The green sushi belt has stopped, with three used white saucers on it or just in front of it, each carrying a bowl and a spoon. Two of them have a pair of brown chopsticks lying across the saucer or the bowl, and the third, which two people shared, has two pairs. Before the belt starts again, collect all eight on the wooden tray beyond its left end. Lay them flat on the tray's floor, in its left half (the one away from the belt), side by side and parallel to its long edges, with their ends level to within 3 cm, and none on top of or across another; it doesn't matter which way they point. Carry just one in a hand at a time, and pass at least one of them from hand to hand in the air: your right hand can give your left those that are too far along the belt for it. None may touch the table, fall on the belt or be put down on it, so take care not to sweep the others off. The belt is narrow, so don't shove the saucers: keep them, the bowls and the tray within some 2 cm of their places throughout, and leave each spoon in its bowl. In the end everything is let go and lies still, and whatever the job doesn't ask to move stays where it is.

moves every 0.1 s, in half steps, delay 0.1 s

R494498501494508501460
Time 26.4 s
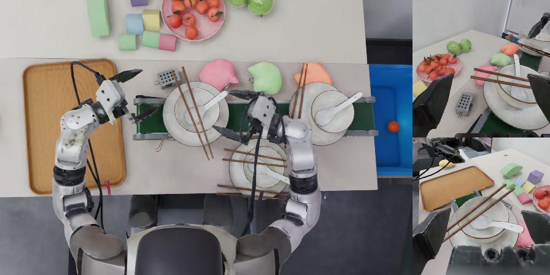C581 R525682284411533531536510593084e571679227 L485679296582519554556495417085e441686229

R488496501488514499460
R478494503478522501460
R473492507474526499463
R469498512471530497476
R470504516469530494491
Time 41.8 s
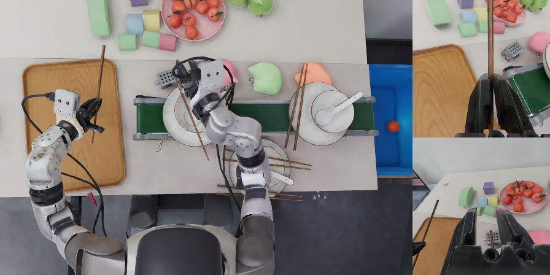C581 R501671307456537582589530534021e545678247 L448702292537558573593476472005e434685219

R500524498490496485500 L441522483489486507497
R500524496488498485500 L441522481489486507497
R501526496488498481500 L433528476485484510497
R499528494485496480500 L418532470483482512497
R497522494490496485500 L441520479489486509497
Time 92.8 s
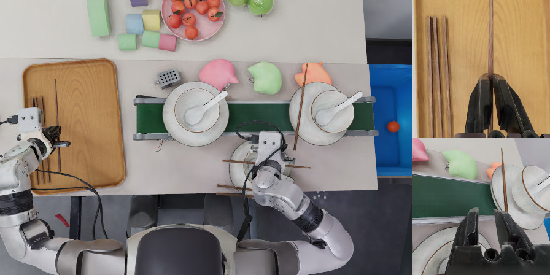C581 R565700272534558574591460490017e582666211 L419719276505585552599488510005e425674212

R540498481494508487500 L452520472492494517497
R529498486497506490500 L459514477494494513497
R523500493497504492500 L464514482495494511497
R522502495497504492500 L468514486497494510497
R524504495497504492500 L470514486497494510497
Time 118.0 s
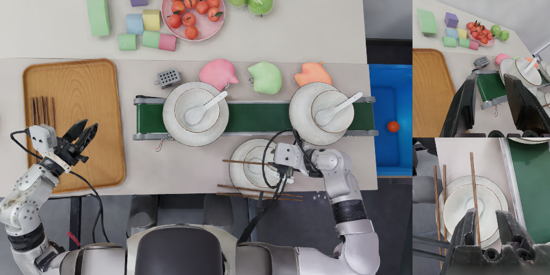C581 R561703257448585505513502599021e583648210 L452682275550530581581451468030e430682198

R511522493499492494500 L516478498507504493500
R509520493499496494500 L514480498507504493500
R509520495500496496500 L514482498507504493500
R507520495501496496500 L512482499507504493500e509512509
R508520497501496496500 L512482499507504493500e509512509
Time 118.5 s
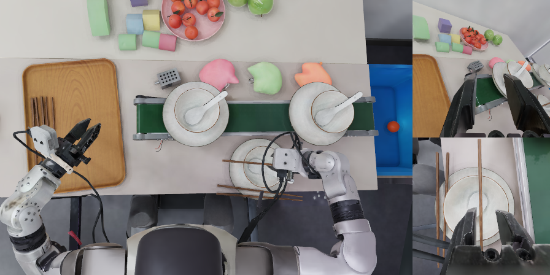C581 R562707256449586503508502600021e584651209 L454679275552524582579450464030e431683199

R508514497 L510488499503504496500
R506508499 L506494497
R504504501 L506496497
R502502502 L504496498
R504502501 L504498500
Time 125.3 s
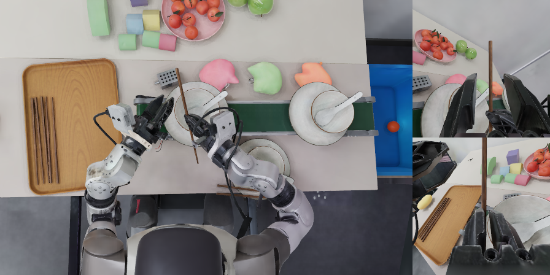C581 R505686281434534567574544551005e569682225 L494670289551512585567432470030e457698223

R485488494502496504496 L518498512
R487488494 L515498508
R487488494502496504496 L512496502
R489492495 L510494499
R494494497 L510492499
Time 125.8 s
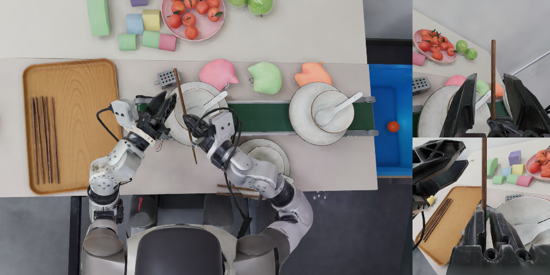C581 R504685280433533566573544552005e569682225 L495671291550512586567432470030e458697224

R496496499 L510492499
R498496500 L510492497
R498498500 L506496497
L504496498
L502496500
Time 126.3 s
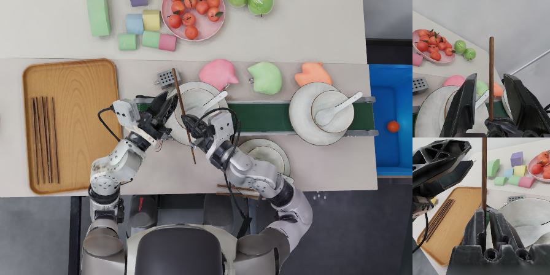C581 R503684280432532566572544553005e569683226 L496671291551512585566432470030e458697224

hold
hold
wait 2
L505500509
L510502515
L510504519
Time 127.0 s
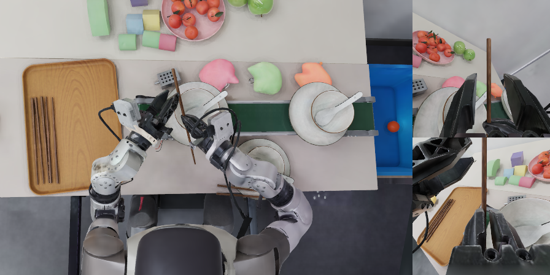C581 R503684280432532566572544553005e569683226 L497670292551511585566432469030e459697225

L506506513
L506504513
L508502513
L508502515
L508502515
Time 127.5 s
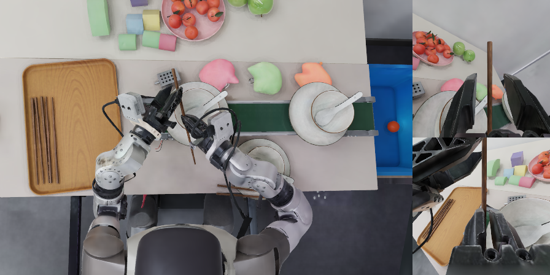C581 R503684280432532566572544553005e569683226 L499670295551511585566432469030e460696227

L505502511
L505502507
L502502504
L500500502500500498470
L500500500500500498470
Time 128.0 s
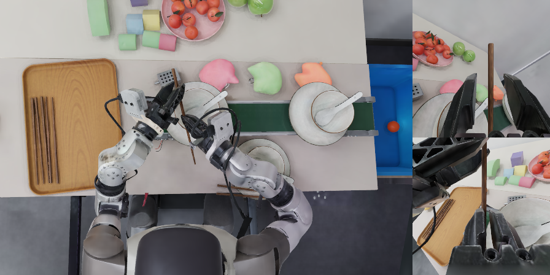C581 R503684280432532566572544553005e569683226 L500671296551511585567432469023e461696228

L500500500500500500485
hold
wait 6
R500500500500500500518
R500500500500500500518
R500500500500500500512
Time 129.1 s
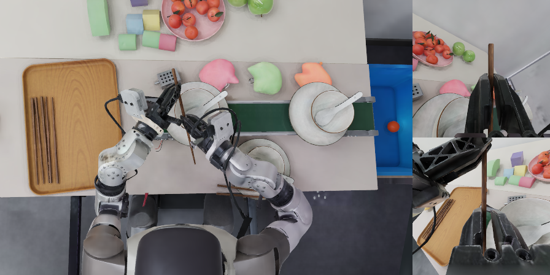C581 R503684280432532566572544553020e569683226 L500670296551511585566432469005e461696228

hold
hold
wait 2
R513498490 L492502503
R524494479 L487502506
R539496473507498493500 L473510511496500502496
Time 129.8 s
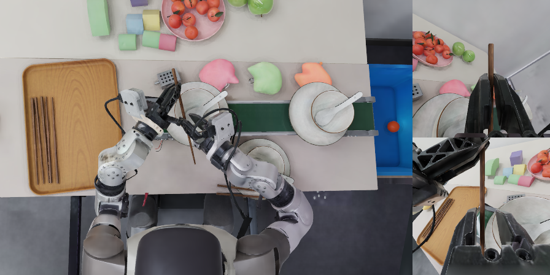C581 R505685278432533566573544552021e571682223 L499671296551511585566432469005e460696228

R547502474512498486500 L464516515494500503496
R558520483519498475500 L454526520491498507496
R561532490526498469500 L446534523489498511496
R562536492528496464500 L440544524486498516496
R559536491530496462500 L436546524484498518496
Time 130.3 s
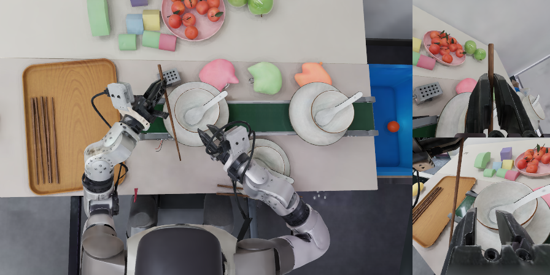C581 R517692274437537568578527557021e577678211 L489678301548521585572436475005e453694229

R542520495523496473500 L454532518490498513496
R539520489523496473500 L452532516488498514496
R542524481522496469500 L444538517486498516496
R536522481517496472500 L448530517490496513496
R532514480519494471500 L447532515488496514496
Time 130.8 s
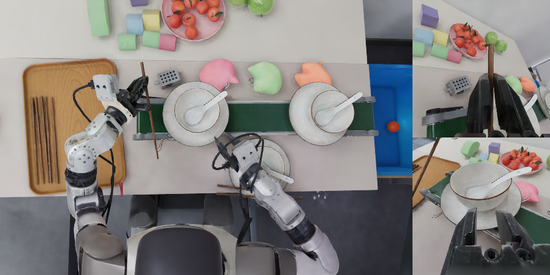C581 R527698271444541572580504560021e579674201 L480686304545535582579442481005e447690230

R537520471520494469500 L437534516486494516496
R531520472517496474500 L443528513488494516496
R527512471519494471500 L443530509488496516496
R534516462518494466500 L435532508486496518496
R526514467514496470500 L440526507488496516496
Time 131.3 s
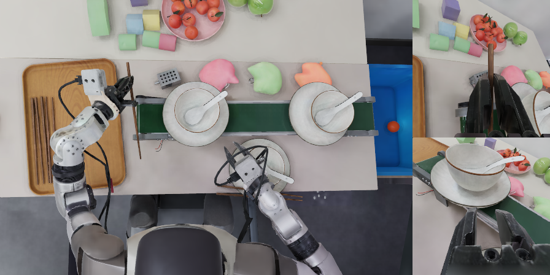C581 R534703264450543575577482561021e579669192 L469694306539548578586450488005e442686231

R526506465516494470500 L440528503488496514496
R531510456516494468500e498452468 L434532502486494516496
R523510459513494472500e499458474 L440524503488494516496
R523506461515492472500 L439524499488494516496
R532508450514494468500 L429528497486494518496
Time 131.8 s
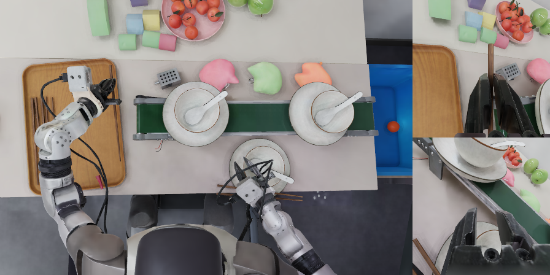C581 R541706255459545579569458559021e578660183 L457702306531562572591460495005e437680232

R527510454509494473500 L437520496488494516496
R527506456510494470500 L435522494488494516496
R534508447512494466500 L428526491486494518496
R530510450507494473500 L435518492490492515496
R530512452509492473500 L436520488488492516496
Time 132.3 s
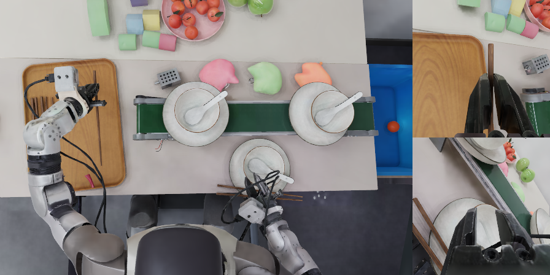C581 R549708245468547582555439557021e575653177 L444709304521573565596471502005e435676232

R539518445508492469500 L428522485488492518496
R534518447504494471500 L434518488490492515496
R536522449503492471500 L434518486490492515496
R543528444504494467500 L427518483488492518496
R538528449501496472500 L432512484490492515496
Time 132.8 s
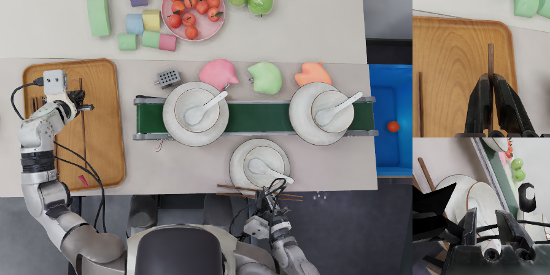C581 R558710237475547585537424553021e573650173 L432716300511581557598482507005e433673232

R540532447499494472500 L433514480490492515496
R543534444498494470500 L431516478490492517496
R542534446497496472500 L433512482492492517496
R534532451497496476500 L444512487494494513496
R533530458497496478500 L452512488495494511496
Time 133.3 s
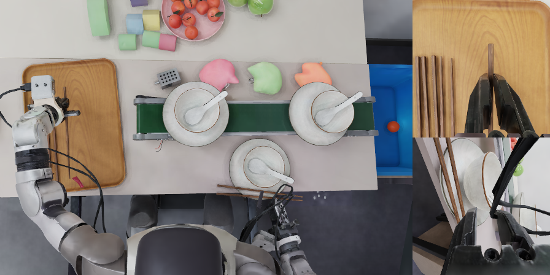C581 R566715230482547586520416550021e571651171 L423720296502586550599491511005e432671233

R531530460496498480500 L456512489497494510496
R526526463494498485500 L465506492499496508496
R520522465494500487500 L469504494499496506496
R514520470495500489500 L475506495499496506496
R513520476495500491500 L478506499501496506496
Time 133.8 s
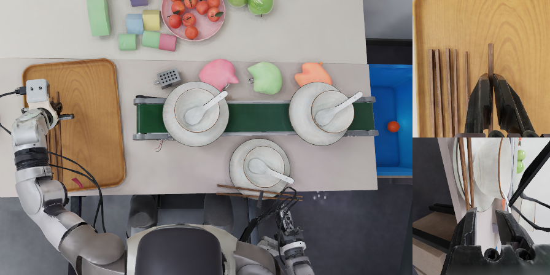C581 R572718226486547587509413548021e571654171 L417724294497588547599497512005e433671234

R511520478493498491500 L482506498
R511520478493500493500 L479508497
R511520476493500493500 L482508498500496504496
R509516479493500495500 L481508496
R505512477491500495500 L486500498
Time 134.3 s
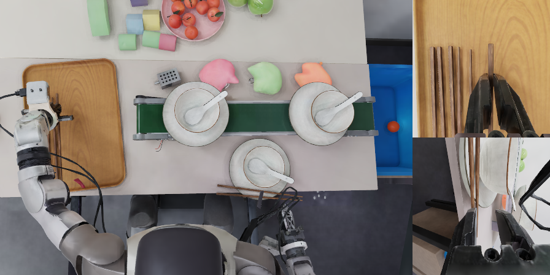C581 R574721226488547588504412547021e570656171 L416728293495589546599498513005e433671234

R501510478492500497500 L486492502
R502508480492500499500 L488492501
R499508478492500501500 L488492501
R499508478492502501500 L488492501
R500506484494500499500 L488492499
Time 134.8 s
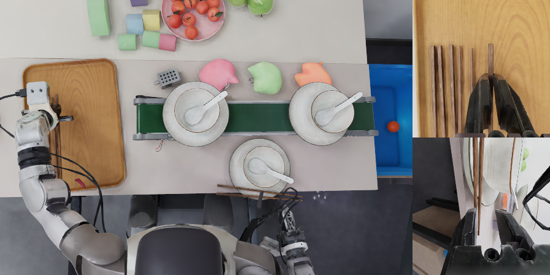C581 R574722225488548587503413549021e570656171 L415728293495589546599499513005e434671234

R499504490 L492494501
R499502494 L494496501
L496498500
hold
hold
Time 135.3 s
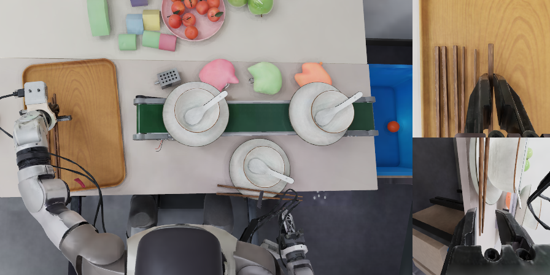C581 R574722224488550586503414550021e570656171 L414727293494588547599499514005e434671234

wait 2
R500504504 L500504500
R501506508 L500508500
R502510514 L500516500
R504514516 L504522500
R504516520 L504526498
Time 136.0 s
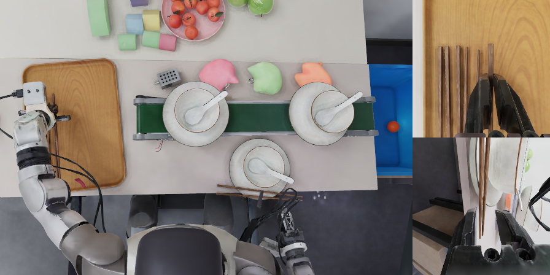C581 R574723226487549586502413550021e571657172 L414729293493588547599500515005e434672235

R504516520 L504526498
R504510514 L504518500
R505508511 L504514500
R503508512 L502512498
R504510516 L504514498
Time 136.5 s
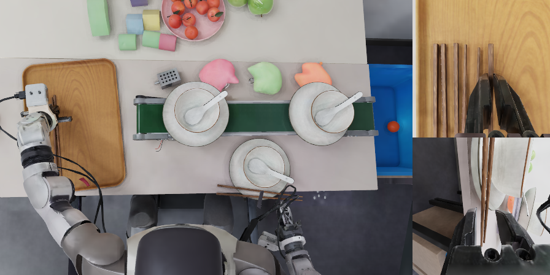C581 R574726229487550586501414551021e571660173 L413732293493588547599500515005e436672236

R503506512 L504512498
R503506512 L504510500
R504508514 L502508500
R504506514 L504508498
R505504505 L503508496
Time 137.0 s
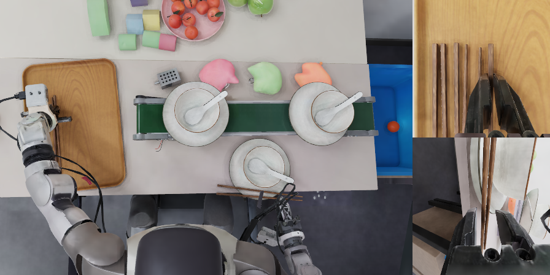C581 R574727231487550586501414551021e572662174 L413732293493588548599499515005e437673237

R504500503 L506508497
R502500504502504502479 L503508496498500500514
R502500504502504502479 L503506496498500500505
R502500504502504500492 L506504499
R502498504
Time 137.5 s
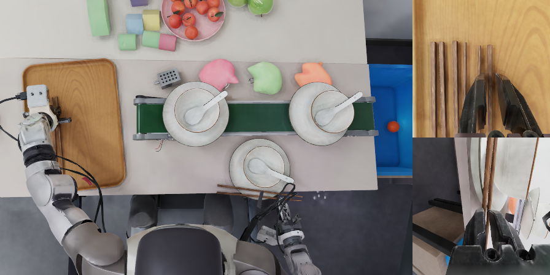C581 R574728231488550586502414551004e572663174 L413733293493588547599500514009e437673237

hold
hold
hold
hold
hold
